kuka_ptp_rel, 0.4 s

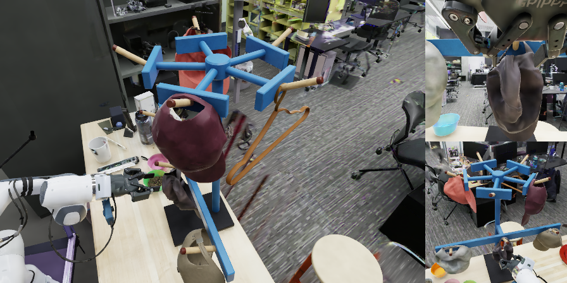R joints 13 -34 -6 -154 0 190 -4, 543 56 309, 92 14 -37, 15 -99 0, 65. Camera 552 -579 1039, 23 71 -67, 95 -31 0

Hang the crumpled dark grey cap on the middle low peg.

PTP_REL {A1 -0.91, A2 -7.99, A3 0.65, A4 -2.23, A5 0.01, A6 -5.82, A7 0.02}
GRIP(64.7)
